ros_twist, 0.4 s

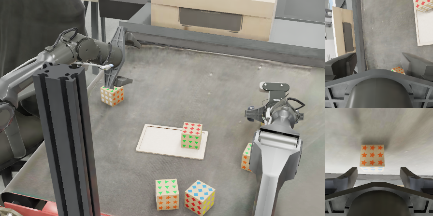R 607 -285 74, 78 15 -61, -19 98 0, 86. L 473 103 270, 75 -31 -58, -59 6 -80, 85. Camera -548 -284 913, 77 23 -59, 28 -96 0

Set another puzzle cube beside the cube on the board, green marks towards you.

right_twist: {linear: {x: 0.043, y: -0.004, z: -0.100}, angular: {x: -0.02, y: 0.08, z: -0.01}}
right_gripper: {position: 0.086}
left_twist: {linear: {x: 0.005, y: -0.001, z: -0.002}, angular: {x: 0.00, y: -0.02, z: 0.00}}
left_gripper: {position: 0.086}
